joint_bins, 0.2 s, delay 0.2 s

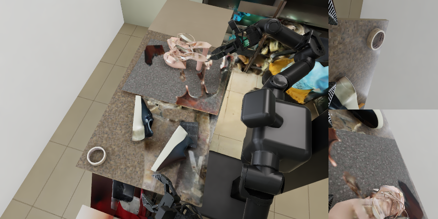R joints 83 -54 -112 -126 -144 57 -17, 343 -394 223, 75 31 -59, 2 -90 -44, 94. L joints 8 40 56 -127 110 74 22, 433 360 162, 87 -36 -34, -20 -88 43, 85. Camera 297 515 1101, 17 -49 -86, -94 -33 0

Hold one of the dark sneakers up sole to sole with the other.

131 126 130 121 121 116 119 241 136 130 128 124 138 119 135 215
